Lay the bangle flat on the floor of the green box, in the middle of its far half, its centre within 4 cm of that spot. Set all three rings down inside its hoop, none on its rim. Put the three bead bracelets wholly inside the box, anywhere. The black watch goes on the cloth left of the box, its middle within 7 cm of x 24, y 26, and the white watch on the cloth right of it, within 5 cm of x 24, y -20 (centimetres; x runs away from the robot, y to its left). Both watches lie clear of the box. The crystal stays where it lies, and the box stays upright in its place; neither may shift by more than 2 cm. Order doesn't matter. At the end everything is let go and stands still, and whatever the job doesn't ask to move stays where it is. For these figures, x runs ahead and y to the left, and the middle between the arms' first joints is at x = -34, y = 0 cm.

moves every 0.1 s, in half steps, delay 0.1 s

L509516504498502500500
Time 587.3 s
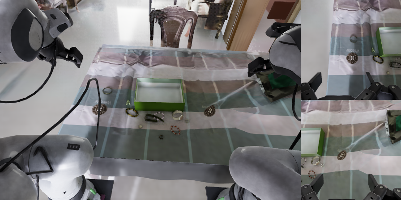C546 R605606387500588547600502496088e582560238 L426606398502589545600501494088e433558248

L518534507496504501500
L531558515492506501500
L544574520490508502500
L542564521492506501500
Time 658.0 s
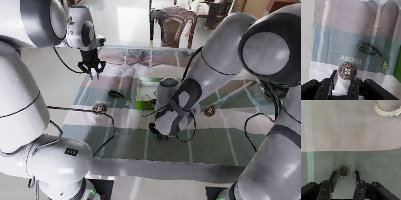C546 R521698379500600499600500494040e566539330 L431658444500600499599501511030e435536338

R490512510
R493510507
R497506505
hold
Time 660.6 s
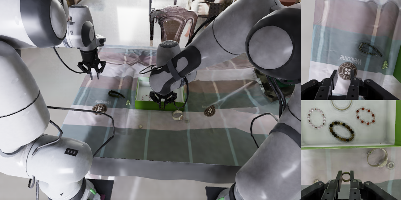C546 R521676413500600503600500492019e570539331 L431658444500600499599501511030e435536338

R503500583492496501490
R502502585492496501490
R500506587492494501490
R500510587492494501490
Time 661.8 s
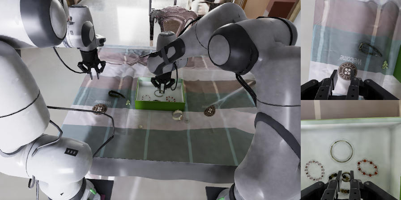C546 R522686449501600502600499492019e564557356 L431658444500600499599501511030e435536338

R501522547494494503490
R501522540494494503490
R500518535494494503490
R497514529494496501490
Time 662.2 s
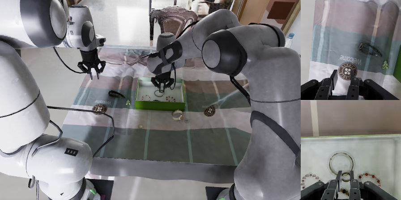C546 R523692456501600502600499492019e563563361 L431658444500600499599501511030e435536338

R498508525494496501490
R497500517494494503490
R498498513494494503490
R499498508494494503490
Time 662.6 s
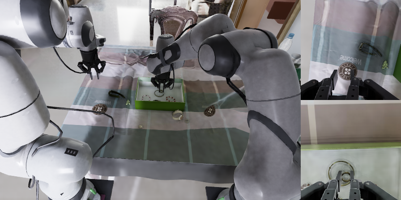C546 R522695460501600502600499492019e563568364 L431658444500600500599501511030e435536338

R501498504494496503490
R500500502494496503490
R500498500494496503490
R500496498494496503490
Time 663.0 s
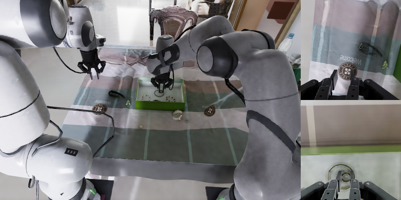C546 R522697461501600502600499492019e562569366 L431658444500600500599501511030e435536338

R500492498496496503490
R502490498496496503490
R500490498496496503490
R500490498496496503490
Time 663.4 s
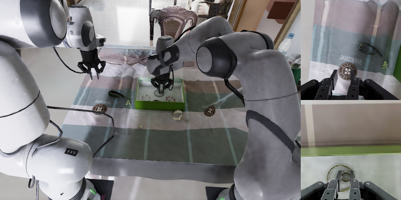C546 R522698461501600501600499492019e562570366 L431658444500600500599501511030e435536338

R500490498496496503490
R500490498496496503490
R500490498496496503490
R502490498496496503490
R500492498
R497494496
R495496495
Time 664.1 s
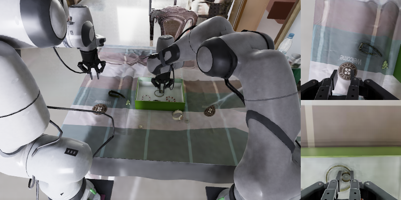C546 R523697462501600501600499494019e563570366 L431658444500600500599501511030e435536338

R493496495
R495498495
R497498496
hold
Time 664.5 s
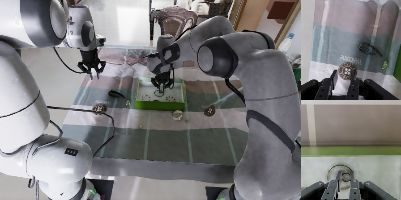C546 R522697461500600500600500494019e563570366 L431658444500600500599501511030e435536338

hold
hold
R502498498500500500515
R502498498500500500515
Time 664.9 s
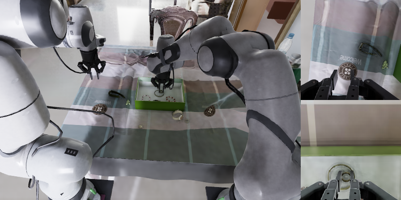C546 R522697461500600500600500494019e563570366 L431658444500600500599501511030e435536338

R502498498500500500515
R502498498500500500508
R504482487500498500500
R508466476500494500500
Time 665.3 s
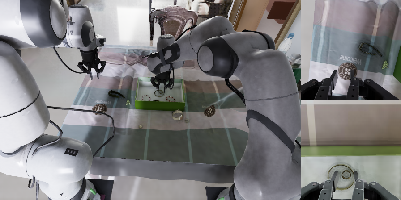C546 R522697461500600500600500494034e563570366 L431658444500600500599501511030e435536338

R513452451500488500500
R521442429500484500500
R526438412500480498500
R531438405500478498500
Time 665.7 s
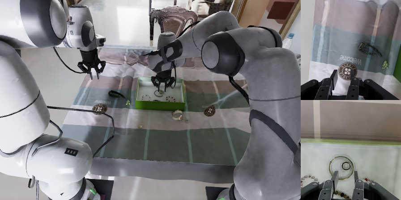C546 R523692458500600499600500499034e564565363 L431658444500600500599501511030e435536338

R533440402502476500500
R533442404504476499500
R535446406504476499500
R533448406506478499500
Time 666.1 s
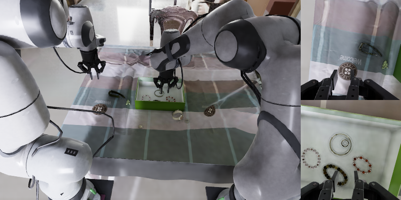C546 R526682444500600497599500512034e568553353 L431658444500600500599501511030e435536338

R534454408506478501500
R534460408506478501500
R534470408506478501500
R534478408506478501500
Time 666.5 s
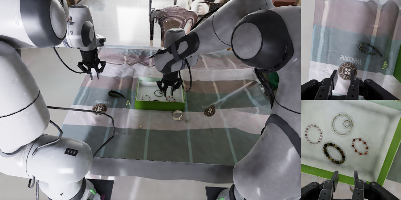C546 R530676431501600497597500524034e572544343 L431658444500600500599500511030e435536338

R531490407507480503500
R530500409507480503500
R529520415507480503500
R525530428507480503500
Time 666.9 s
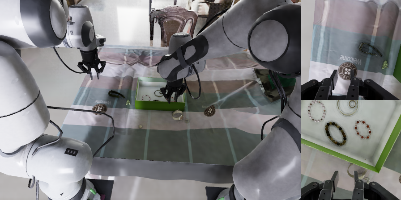C546 R534675417501600497594500534034e575539333 L431658444500600500599500511030e435536338

R520532443507484503500
R515534461507488503500
R510532476507490503500
R507528484507490503500
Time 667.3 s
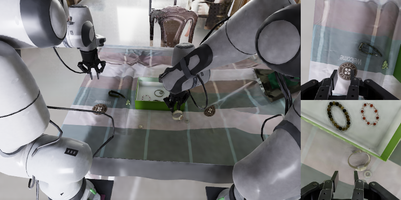C546 R537681408501600497591500542034e575537330 L431658444500600500599500511030e435536338

R505524493507492503500
R504522497507494503500
R502520500506494501500
R500522500504494501500
